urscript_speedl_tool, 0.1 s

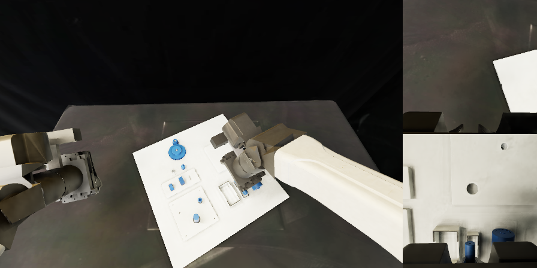R 114 502 150, -11 98 17, 87 1 49, 11. L -284 441 137, -13 82 56, 98 0 22, 21. Camera 553, -1 83 56, 100 1 0

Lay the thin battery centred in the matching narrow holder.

speedl(in_tool([0.000, 0.000, 0.000, 0.00, 0.00, 0.00]), a=5) # right
rq_move(255) # right
speedl(in_tool([0.000, 0.000, 0.000, 0.00, 0.00, 0.00]), a=5) # left
rq_move(180) # left
